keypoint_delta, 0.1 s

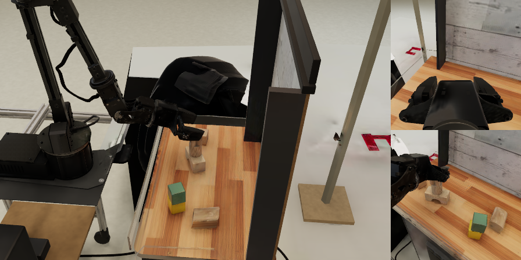R -2 511 675, 89 40 20, 24 -5 -97, 56. Camera 613, 0 61 79, 100 -1 0

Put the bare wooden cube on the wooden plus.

R510482509484521508500503505
